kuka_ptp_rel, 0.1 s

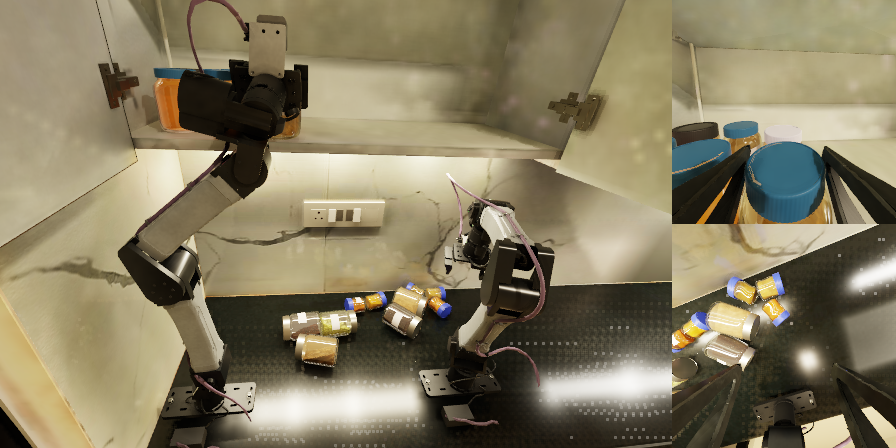R joints -20 70 70 -76 0 0, 220 -389 225, 23 -8 -97, -33 -94 0, 89. L joints -91 82 122 36 -73 76, 157 145 739, 95 -8 29, -8 -100 -1, 72. Camera -455 107 758, 87 -13 -47, -11 -99 6

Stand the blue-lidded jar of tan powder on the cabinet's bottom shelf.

R: GRIP(89.6)
L: PTP_REL {A1 0.05, A2 -0.01, A3 0.00, A4 -0.09, A5 0.00, A6 -0.07}
L: GRIP(89.6)
